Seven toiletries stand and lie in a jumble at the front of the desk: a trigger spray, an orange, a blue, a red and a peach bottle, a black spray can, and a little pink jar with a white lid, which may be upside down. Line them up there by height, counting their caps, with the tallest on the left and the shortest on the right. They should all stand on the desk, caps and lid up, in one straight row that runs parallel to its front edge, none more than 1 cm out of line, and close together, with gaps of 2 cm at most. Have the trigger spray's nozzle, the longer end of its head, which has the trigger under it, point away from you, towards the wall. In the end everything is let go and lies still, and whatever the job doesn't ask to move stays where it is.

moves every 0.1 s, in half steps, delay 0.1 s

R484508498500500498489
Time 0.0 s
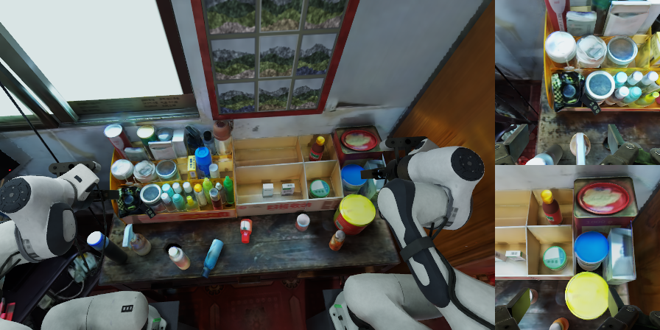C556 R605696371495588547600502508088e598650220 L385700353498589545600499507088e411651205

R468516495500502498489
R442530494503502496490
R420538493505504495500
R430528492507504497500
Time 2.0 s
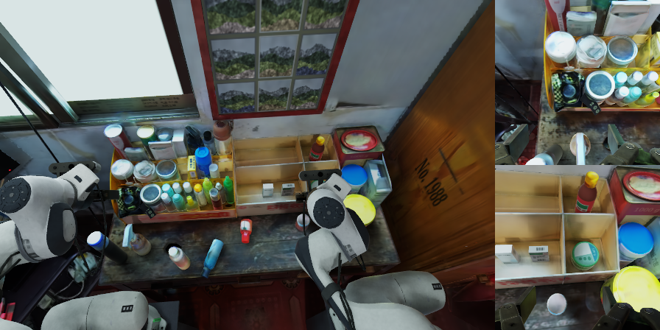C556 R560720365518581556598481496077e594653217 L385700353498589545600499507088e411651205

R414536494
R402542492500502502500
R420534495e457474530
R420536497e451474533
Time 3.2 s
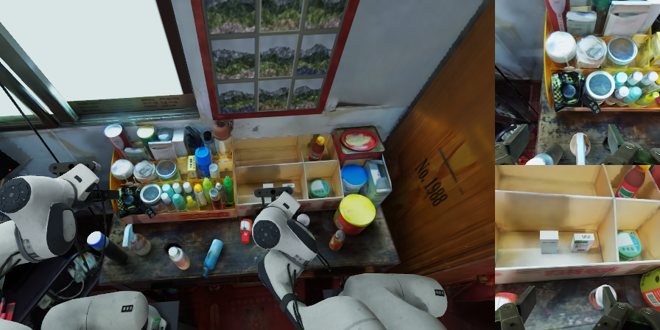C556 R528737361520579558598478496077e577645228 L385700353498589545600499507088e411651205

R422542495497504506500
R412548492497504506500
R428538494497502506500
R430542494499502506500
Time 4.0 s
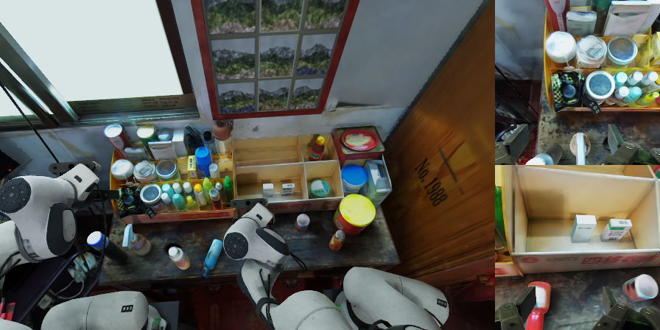C556 R509750358520580557598479496077e563645236 L385700353498589545600499507088e411651205

R441554486497504506500
R442562484497504506500
R445572478497504506500
R452570479499504504500
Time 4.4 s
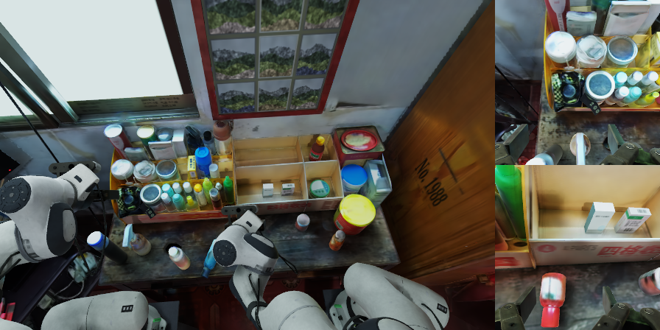C556 R500760354520580557598479496077e556648239 L385700353498589545600499507088e411651205

R464560483
R475552488
R485542494503504505500
R490534499506502503500
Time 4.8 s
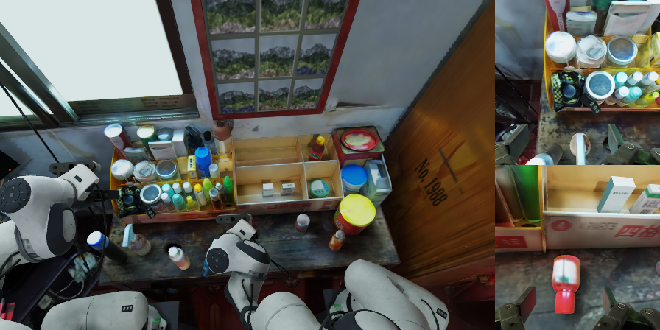C556 R496769350519582554598479496077e551650241 L385700353498589545600499507088e411651205

R493528503508502503500
R493520507508502503500
R496516514510504503500
R497516518510504501500
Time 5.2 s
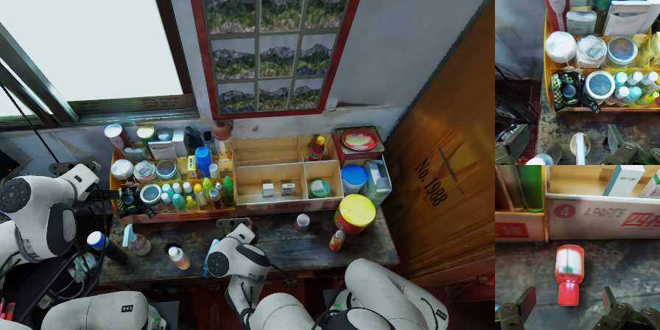C556 R496773348518583553598480497077e549651242 L385700353498589545600499507088e411651205

R499516520510504501500
R499518522510502501500
R499516522510502501500
R497512522510502501500
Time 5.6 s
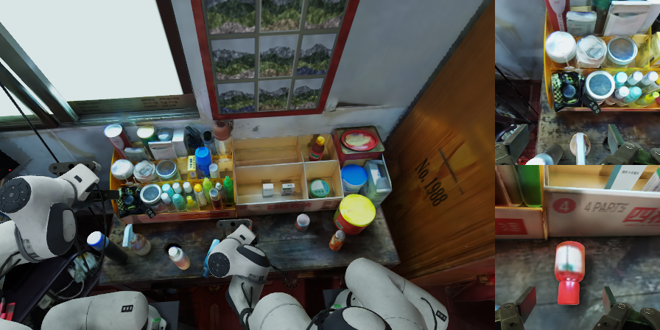C556 R496776348519583553598480497077e548651242 L385700353498589545600499507088e411651205

R497506520510502501500
R497502520510502501500
R495500518510502501500
R495500518510502501500
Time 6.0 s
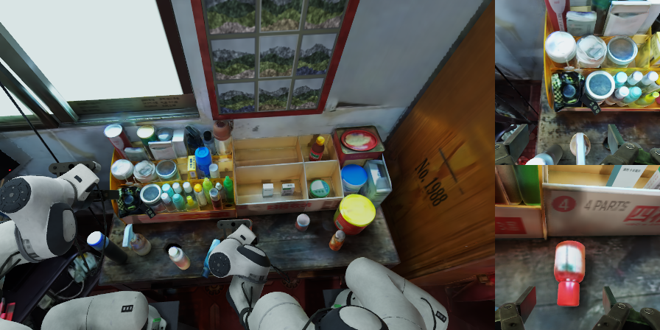C556 R496777348519583553598480497077e547652242 L385700353498589545600499507088e411651205

R495500518510502501500
R498500516510502499500
R498500514508502499500
R499500508506502499500
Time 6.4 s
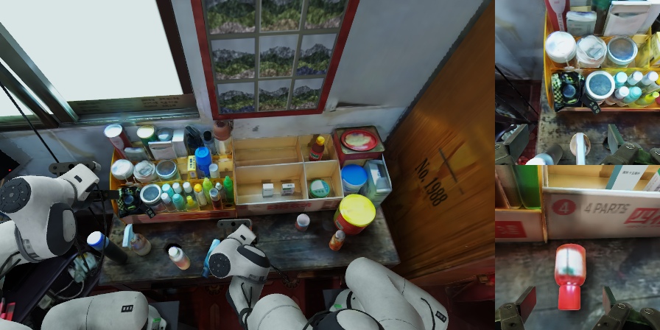C556 R496777350519581555598481495077e546654241 L385700353498589545600499507088e411651205

R497498504
hold
R501498496
R503498494
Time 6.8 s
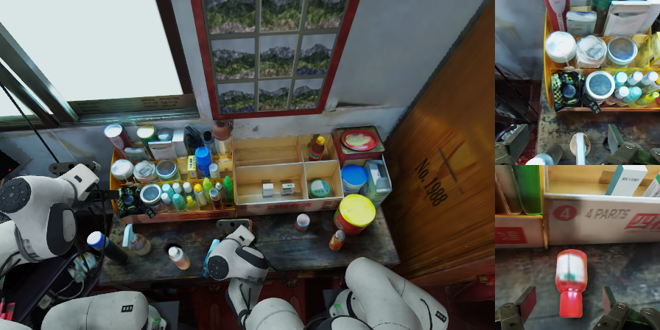C556 R495777351519580558598481494077e545657239 L385700353498589545600499507088e411651205

R503498494
R503498494
R503498494
R503498494
R503498494
R503498494
R501500492
R501500492
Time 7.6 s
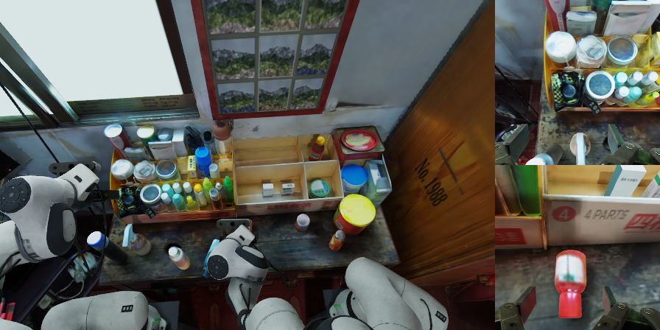C556 R496777351520580557598480494077e545657239 L385700353498589545600499507088e411651205

R499500492
R501500494
R501500496
hold
hold
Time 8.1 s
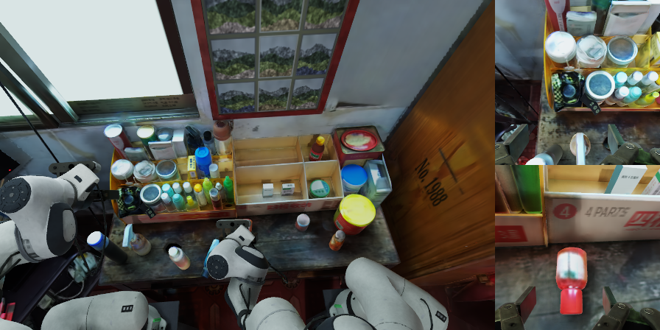C556 R495777350519580556598481494077e546656240 L385700353498589545600499507088e411651205

R504502503
R504502503
R504502503
R504502503
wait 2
